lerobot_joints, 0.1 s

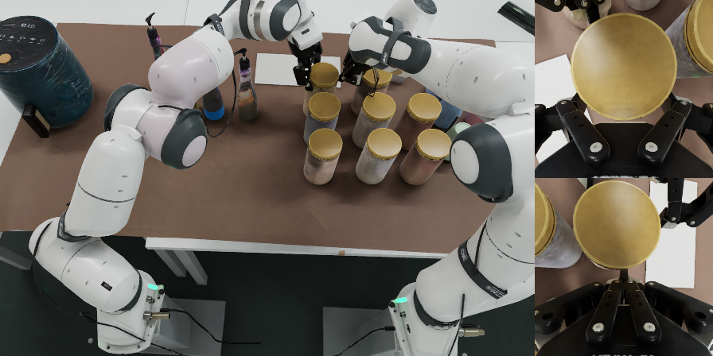R joints 15 11 1 -114 28 137 -96, 607 -167 142, 13 38 -91, 99 4 16, 0. L joints -35 45 -3 -59 -21 106 82, 602 -87 134, -17 -33 -93, -94 34 5, 82. Camera -196 18 1077, 44 2 -90, 5 -100 0
{"right_j1.pos": 14.8, "right_j2.pos": 11.4, "right_j3.pos": 0.9, "right_j4.pos": -114.3, "right_j5.pos": 28.3, "right_j6.pos": 137.5, "right_j7.pos": -96.1, "right_grip.pos": 0, "left_j1.pos": -35.3, "left_j2.pos": 44.8, "left_j3.pos": -2.6, "left_j4.pos": -59.2, "left_j5.pos": -20.7, "left_j6.pos": 106.1, "left_j7.pos": 81.6, "left_grip.pos": 94}

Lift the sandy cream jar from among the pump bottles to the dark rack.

{"right_j1.pos": 14.4, "right_j2.pos": 9.5, "right_j3.pos": 1.6, "right_j4.pos": -117.7, "right_j5.pos": 31.7, "right_j6.pos": 137.5, "right_j7.pos": -98.1, "right_grip.pos": 1, "left_j1.pos": -35.4, "left_j2.pos": 45.8, "left_j3.pos": -2.3, "left_j4.pos": -57.8, "left_j5.pos": -20.2, "left_j6.pos": 108.0, "left_j7.pos": 82.3, "left_grip.pos": 82}
